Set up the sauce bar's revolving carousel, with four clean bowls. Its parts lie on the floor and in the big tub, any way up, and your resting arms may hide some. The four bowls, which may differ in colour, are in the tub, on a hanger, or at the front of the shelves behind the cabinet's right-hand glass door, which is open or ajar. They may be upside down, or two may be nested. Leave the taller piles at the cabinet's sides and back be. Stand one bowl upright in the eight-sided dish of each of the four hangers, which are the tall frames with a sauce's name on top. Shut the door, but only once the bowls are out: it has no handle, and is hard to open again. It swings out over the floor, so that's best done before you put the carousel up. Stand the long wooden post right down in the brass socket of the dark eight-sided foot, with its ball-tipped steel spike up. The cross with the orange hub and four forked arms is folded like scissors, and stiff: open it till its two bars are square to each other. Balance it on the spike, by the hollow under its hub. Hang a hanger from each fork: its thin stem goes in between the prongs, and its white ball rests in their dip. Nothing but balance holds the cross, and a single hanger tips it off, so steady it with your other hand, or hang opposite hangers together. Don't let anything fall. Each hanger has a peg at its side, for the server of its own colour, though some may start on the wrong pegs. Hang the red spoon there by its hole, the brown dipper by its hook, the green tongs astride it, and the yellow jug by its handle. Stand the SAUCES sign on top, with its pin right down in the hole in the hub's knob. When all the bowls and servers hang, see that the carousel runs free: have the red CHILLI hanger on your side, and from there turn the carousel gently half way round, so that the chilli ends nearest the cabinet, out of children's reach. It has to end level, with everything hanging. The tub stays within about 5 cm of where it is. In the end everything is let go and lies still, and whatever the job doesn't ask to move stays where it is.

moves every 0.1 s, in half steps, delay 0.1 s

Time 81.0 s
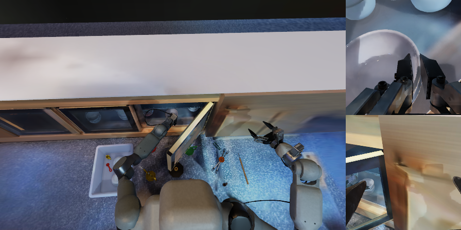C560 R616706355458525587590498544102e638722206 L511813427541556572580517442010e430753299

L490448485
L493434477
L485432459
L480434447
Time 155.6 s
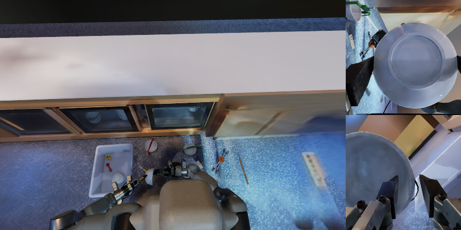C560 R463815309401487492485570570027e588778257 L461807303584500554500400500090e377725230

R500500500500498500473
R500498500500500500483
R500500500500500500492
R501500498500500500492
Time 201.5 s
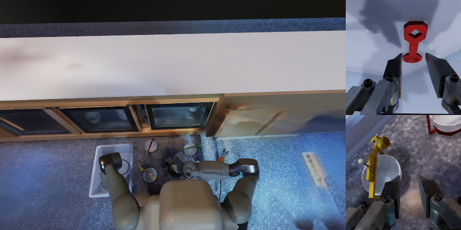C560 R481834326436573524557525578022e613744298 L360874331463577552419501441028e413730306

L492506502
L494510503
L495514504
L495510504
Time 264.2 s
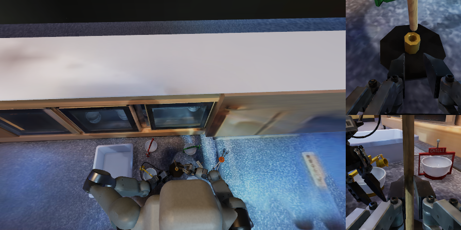C560 R508838328406513531532498595011e596775233 L499857318562562549562500421022e396739281

R494496499
R494496499
R494496499
R494496499
R494496499
R495496497
R497498498
hold
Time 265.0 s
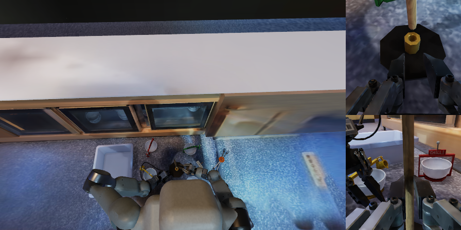C560 R508838328406512532532498595011e596775233 L499857318562562549562500421022e396739281

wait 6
R500506500
R500512500
R502514501
R502508501
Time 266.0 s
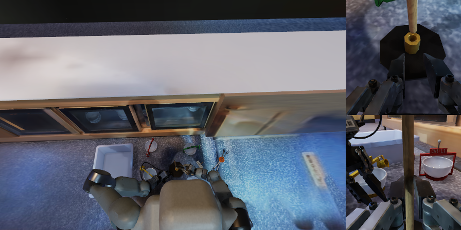C560 R507839327406512531531498595011e595776233 L499857318562562549562500421022e396739281

R502510501
R501512503
R501514503
R501514503
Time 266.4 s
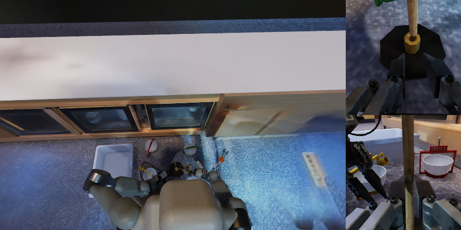C560 R508841327406512531531498595011e594776235 L499857318562562549562500421022e396739281

R499516502
R499512502
R499508502
R501506503
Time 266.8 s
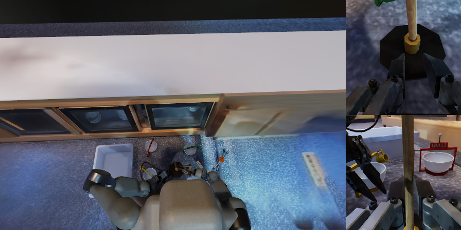C560 R508844327406512531531499595011e593777236 L499857318562562549562500421022e396739281

R501506503
R501504503
hold
hold
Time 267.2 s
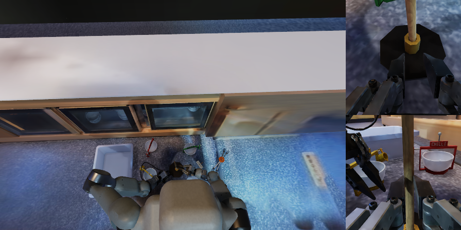C560 R508845328406512531532498595011e593777237 L499857318562562549562500421022e396739281

hold
hold
R500500500502500501509
hold
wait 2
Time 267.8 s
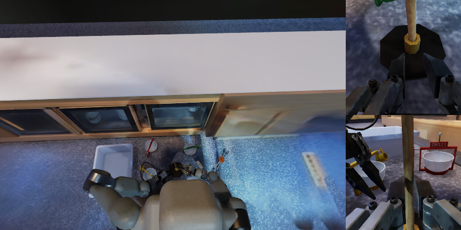C560 R508845327406512531531498595012e592777237 L499857318562562549562500421022e396739281

hold
R499500502
R499502502
R500504500
R502504501
R502504501
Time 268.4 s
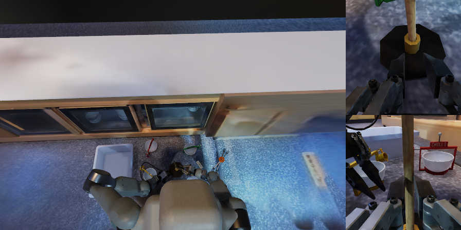C560 R508845328406511531531498595012e592777237 L499857318562562549562500421022e396739281

R502506501
R500506500
R503508499
R503506499
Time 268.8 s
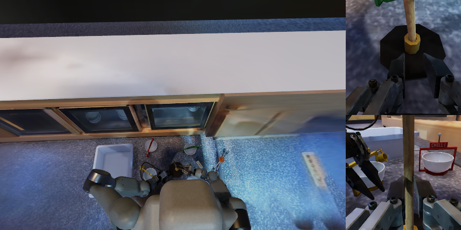C560 R507846328406511531531497595012e592777238 L499857318562562549562500421022e396739281

R504506498
R504506498
R504506498
R504506498
R504506498
R504506498
R500500500
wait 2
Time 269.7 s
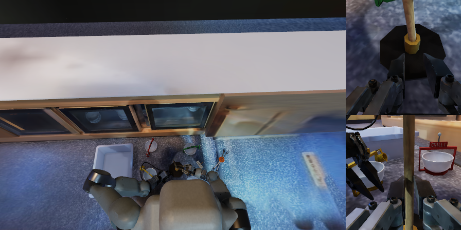C560 R507846328406511531531498595012e592777238 L499857318562562549562500421022e396739281

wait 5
R501500498
R503498499
R505498499499500495500
R505498499498500492500
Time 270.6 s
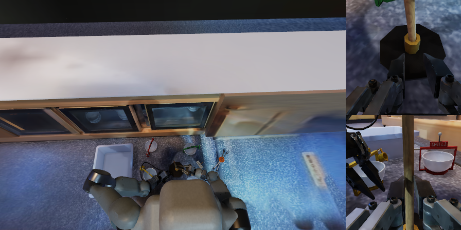C560 R507846328406512531531498595012e592777237 L499857318562562549562500421022e396739281

R508498498498500492500
R508500498498500492500
R508500498498502492500
R507500500495502493500
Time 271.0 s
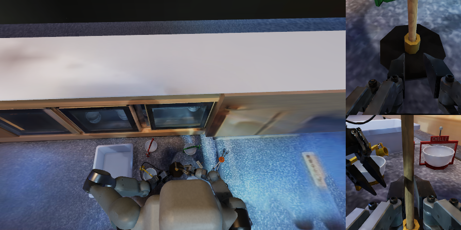C560 R509846327407519531531498595012e595776235 L499857318562562549562500421022e396739281

R507500500497500494500
R505498499
R503498499
hold
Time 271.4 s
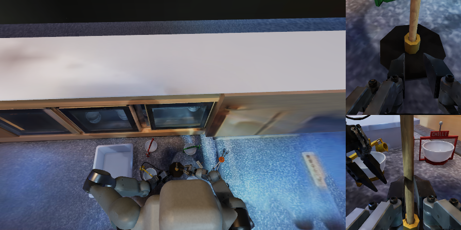C560 R510846327408523531531498595012e597775233 L499857318562562549562500421022e396739281

hold
hold
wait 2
R498498503498500499490
R498498503498500496490
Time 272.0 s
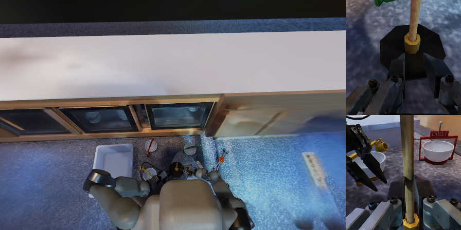C560 R510846327408523531531499595012e597775233 L499857318562562549562500421022e396739281

R495500504497500494490
R495500504497500494490
R494500506496500491490
R493502505494500490490
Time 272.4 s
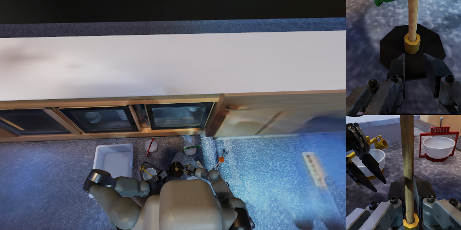C560 R509846327409528530531500595011e597775232 L499857318562562549562500421022e396739281

R493502505494500490490
R495502504496502491490
R496502502497502494490
R498502503
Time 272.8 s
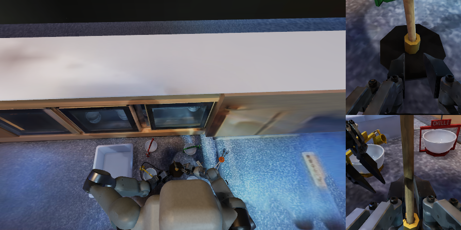C560 R508846328411535529532501595012e598774232 L499857318562562549562500421022e396739281

hold
hold
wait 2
R502500501500496500508
R503500499501492503500
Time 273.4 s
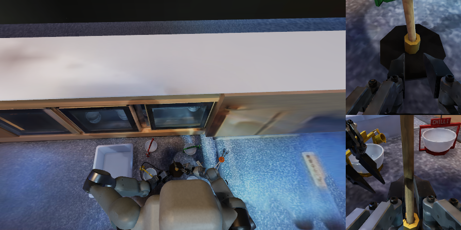C560 R507846328411536529532502595012e598774232 L499857318562562549562500421022e396739281

R506498497504488509500
R507498495505484512500
R509500496505480512500
R510498499505478515500
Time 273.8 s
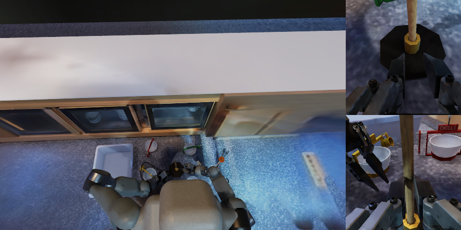C560 R508845327407530522524501597012e598775237 L499857318562562549562500421022e396739281

R508500502504480509500
R502502504501482503500
R498500503499484502500
R496500502500486500500
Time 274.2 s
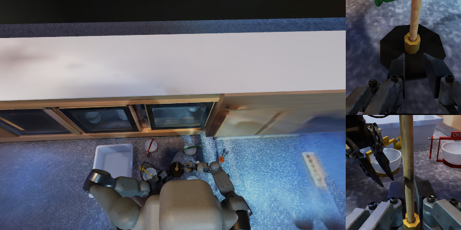C560 R510845326403524507508500600012e597775248 L499857318562562549562500421022e396739281

R496498502502492501500
R496496502
R496498500
R496498500
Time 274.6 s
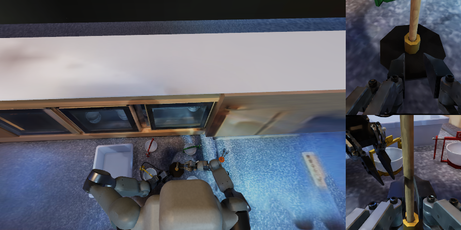C560 R510846327403524503503500600012e597775252 L499857318562562549562500421022e396739281

R496496500
R495496501
R495496501
R496496500
R496496500
R496496500
R496496500
R496496500
R497496501
R497498501
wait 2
R499502502
R499504502
R500506500
R500508500
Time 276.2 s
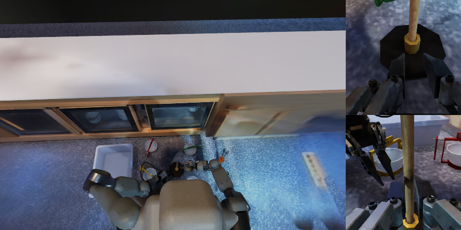C560 R510846327403523503503500600012e596776253 L499857318562562549562500421022e396739281

R500512500
R500514500e505496512
R500510500e508496510
R503512499
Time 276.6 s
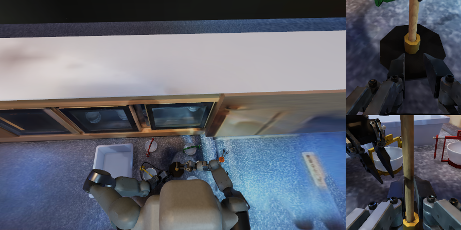C560 R509848327403523503503500600012e596776254 L499857318562562549562500421022e396739281

R504514500
R503512502
R502512501
R502514501
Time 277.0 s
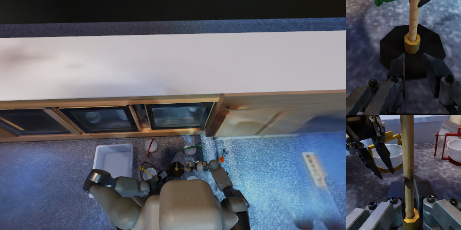C560 R510850327403523503503500600012e595776256 L499857318562562549562500421022e396739281

R503512499
R503512499
R500512500
R500510500
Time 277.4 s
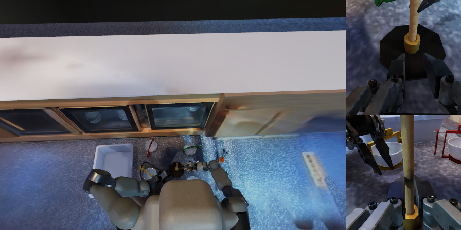C560 R510852327403523503503500600012e594776257 L499857318562562549562500421022e396739281

R502508501
R502508501
R500508500
R500508500e507496508
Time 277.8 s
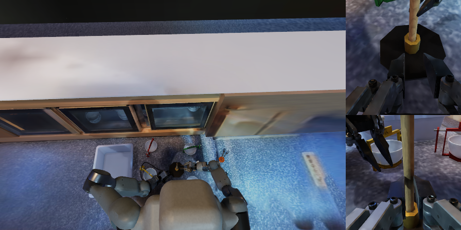C560 R510853327403523503503500600012e593776259 L499857318562562549562500421022e396739281

R501510498e506496510
R503510499
R500500500500500500500
hold
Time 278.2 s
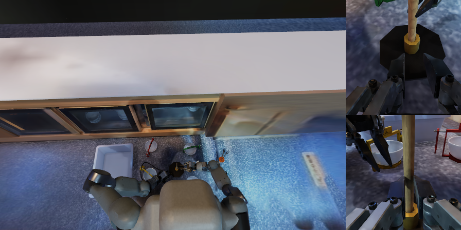C560 R509853327403522503502499600012e594776260 L499857318562562549562500421022e396739281

hold
hold
R500500500500500500514
R500500500500500500510
R500502500500500500506
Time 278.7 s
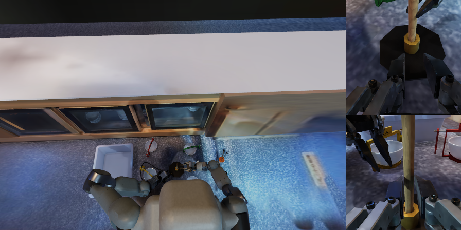C560 R509853327403522503503499600018e594775260 L499857318562562549562500421022e396739281

hold
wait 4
R519494499 L489472491
R535492500 L478444482
R562490501 L473430479
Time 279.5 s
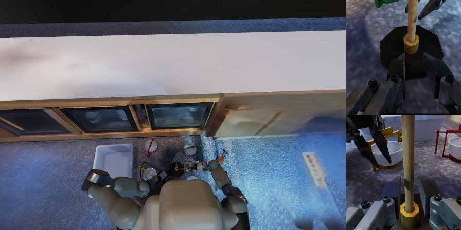C560 R510853327402522502502499600022e594775260 L498855317562562549562500421022e395738281

R577488499499502497500 L478426478
R603494507497508489500 L486414485e451446453
R613498513495512485500 L493404489e452444447
R624498517496516484500 L503434499
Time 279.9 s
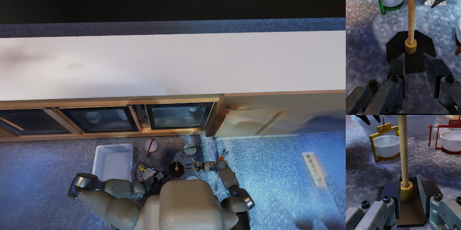C560 R528851328404526505505500600022e604771257 L492839313561563548562501421022e385726274

R626498518495516481500e573458473 L507472500
R629500517494516478500e570454476 L502496501
R627502516494516478500
R625502515495516481500
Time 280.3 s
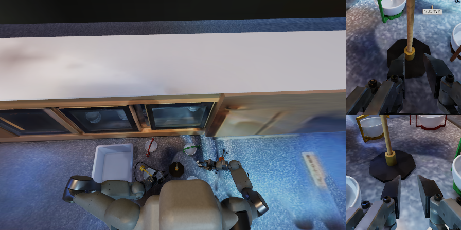C560 R554851333410540515517502598021e617763252 L493833312562562549562500421022e382723270

R629500517495516481500
R630500520493518480500
R632500519494518478500
R626500518495516481500
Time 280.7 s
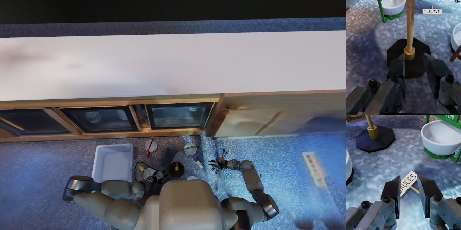C560 R580851336418553523529503596021e626756250 L492833313562562549562500421022e382723270

R624502517495516481500
R611502516494514483500
R601498517496514484500
R588498516496512486500
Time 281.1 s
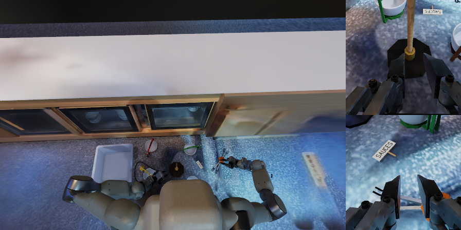C560 R603852339428564529539502592021e631750250 L492833313562562549562500421022e382722270

R582500513498510487500
R563498511499508490500
R548498509498506492500
R526498506
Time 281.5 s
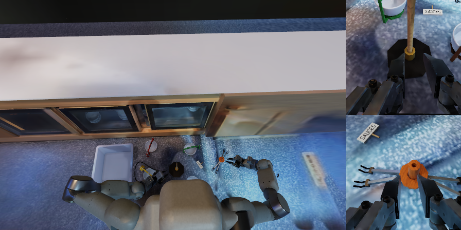C560 R617852342435569532544500590021e634747251 L492833313562562549562500421022e382722270

R511498504
hold
hold
hold
R490514506500502500520
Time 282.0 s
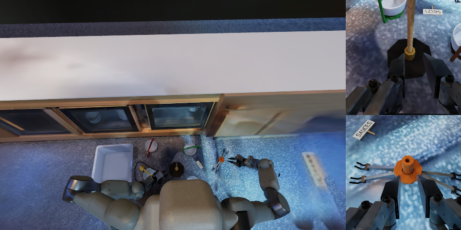C560 R619851342437570532545500589021e633747252 L492833313562562549562500421022e382722270

R477526512502502501520
R464532514501502503515
R469530514
R482518510
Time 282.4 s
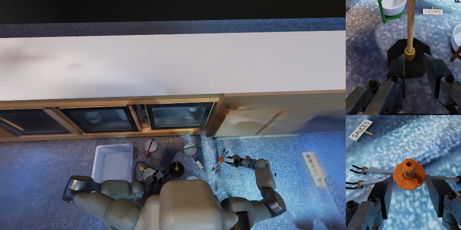C560 R614856344437570533546500589041e631750254 L492833313562562549562500421022e382722270

R485514510
R488516509
R483516509
R492508507
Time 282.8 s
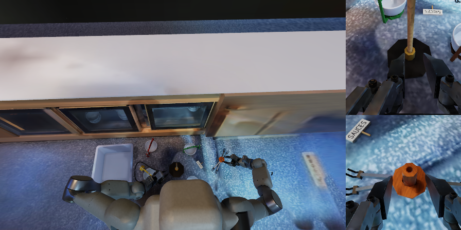C560 R611860346437570533546500589042e629753256 L492833313562562549562500421022e382722270

R494506506
R492508507
R487510506
R487510506
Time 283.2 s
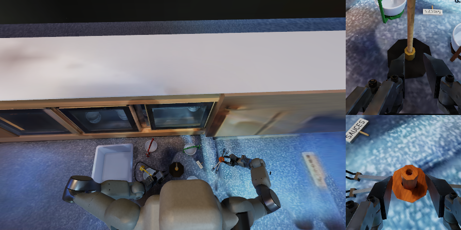C560 R610862347437570533546500589042e627754257 L492833313562562549562500421022e382722270

R490510506
R494506503
hold
hold
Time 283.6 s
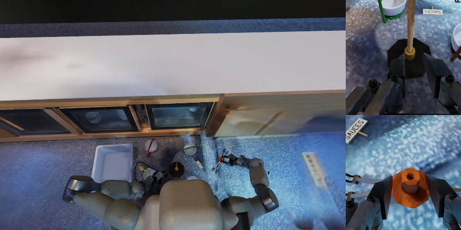C560 R608863347436570533546501589042e626755258 L492833313562562549562500421022e382722270

hold
hold
R499500502502500501460
R499500502502500501460
R500500500500500500470
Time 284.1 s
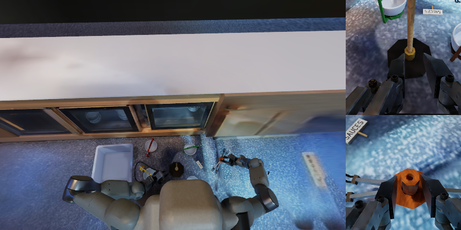C560 R608863348436570533546500589024e626755258 L492833313562562549562500421022e382722270

R500500500500500500483
R500500500500500500483
R500498500500500500483
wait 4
R503482499 L500480500500500500477
R502464501 L500462500500500500477
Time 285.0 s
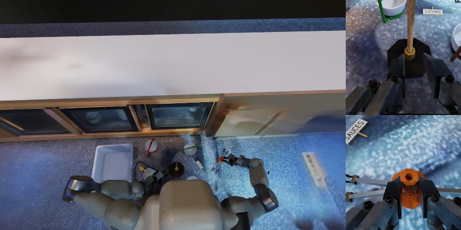C560 R608863347436570533546500589018e627754257 L492833313562562549562500421018e381722270

R490444506502502501490 L503430502500500500487
R474436505502504501490 L507408504
R446432505500508500490 L515394514497504501500
R423432508500512500490 L522394518496508502500e478454459
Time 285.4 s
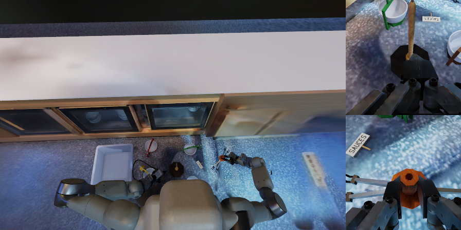C560 R606852349438570536550500586018e632749250 L492819313561564547561500421000e377714265

R398422508502514501490 L532410537500510504500e491476483
R391414508502516501490 L537434545499510506500
R387406508502516504490 L550462562499512506500
R386406510502518504490 L561478575497514505500
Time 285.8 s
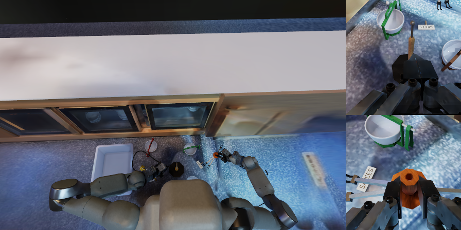C560 R589837351444571544562500579018e636743239 L498805319561568541556500417000e377709265

R388408509502518501490 L561490586497514510500
R386404510502518501490 L557494593498512511500
R386404512503518502490 L555488585498512508500e550514585
R387402515502516504490 L546484576497512510500
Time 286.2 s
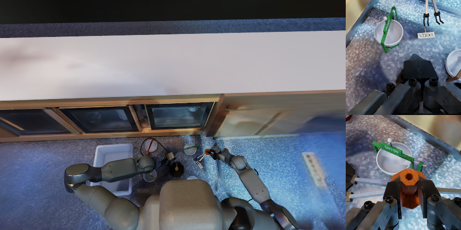C560 R569821354453571552574500568018e636744234 L510803333560573531546499411000e385712283

R399410515502516504490e481530521 L535482560498508508500
R408414518505514503490e529472566 L526482547500506504500
R422436507503510499490 L509494524
R435446504502508497490 L503498511e509476519
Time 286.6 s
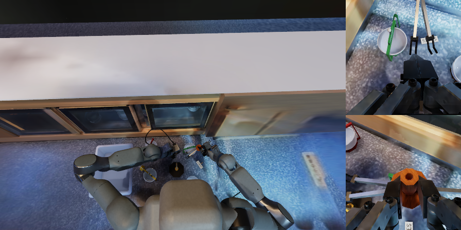C560 R551805357459570558582501557018e634746240 L517800343559577526541500409000e392712293

R445458503 Le507472516
R458464505503502499490
R479480504
R488490500
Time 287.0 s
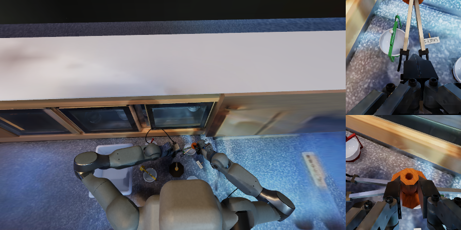C560 R542798357462571560585500553018e638741252 L517800344559577526541500409000e393709296

hold
hold
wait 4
L511514504
L521526508
